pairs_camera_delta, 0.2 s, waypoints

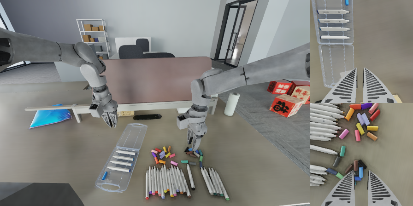R 197 226 666, 2 87 50, -24 -48 84, 39. L -240 127 713, 4 80 60, -99 -6 15, 17. Base. Camera 568, -1 -87 -50

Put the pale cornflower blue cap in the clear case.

R: position x=+0 y=+2 z=+1 grip=-31 | L: grip=-1 | base forward=+0 left=+0 turn_left=+0.0
